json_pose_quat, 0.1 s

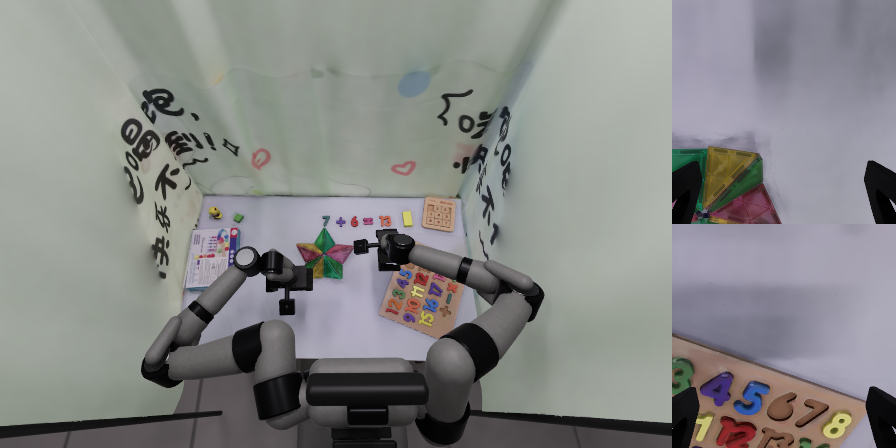R 410 -109 114, 6 5 -100, 100 1 6, 89. L 303 187 142, -2 0 -100, -2 100 0, 89. Camera -17 39 1188, 45 1 -89, -1 -100 -2
{"right": {"position": [0.410, -0.109, 0.114], "rotation": [0.004, 0.701, 0.712, 0.037], "gripper": 0.089}, "left": {"position": [0.303, 0.187, 0.142], "rotation": [0.012, 0.012, -1.000, -0.001], "gripper": 0.089}}

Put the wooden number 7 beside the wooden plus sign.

{"right": {"position": [0.402, -0.120, 0.152], "rotation": [-0.003, 0.706, 0.709, 0.006], "gripper": 0.090}}
